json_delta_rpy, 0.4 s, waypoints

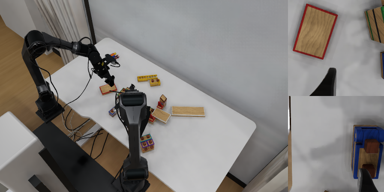R 236 -67 74, -1 -1 -100, 99 13 -1, 27. L 294 180 170, 19 -12 -97, -11 -99 10, 85. Camera -242 -561 1182, 46 40 -79, 66 -75 0

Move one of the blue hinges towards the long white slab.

{"right": {"position": {"x": -2.0, "y": 3.2, "z": -5.7}, "rotation": {"roll": 0.4, "pitch": -0.1, "yaw": -0.3}}, "left": {"position": {"x": 0.1, "y": 0.0, "z": 0.1}}}
